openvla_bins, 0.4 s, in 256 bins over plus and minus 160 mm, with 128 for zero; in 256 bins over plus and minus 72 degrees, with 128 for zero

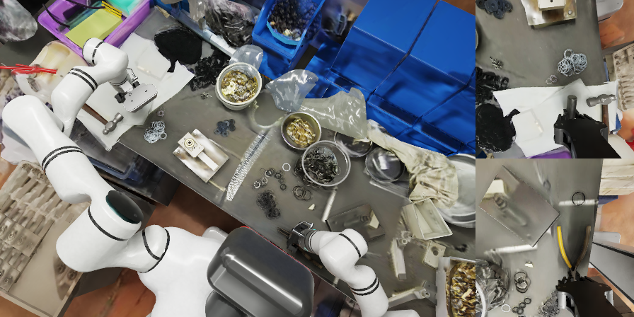R 163 237 878, -16 18 97, -50 83 -24, 14. L -354 -206 959, -16 8 98, -77 61 -18, 23. Camera 933, 0 -27 -96

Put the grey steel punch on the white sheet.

128 128 131 128 128 128 0 59 127 138 128 129 130 28
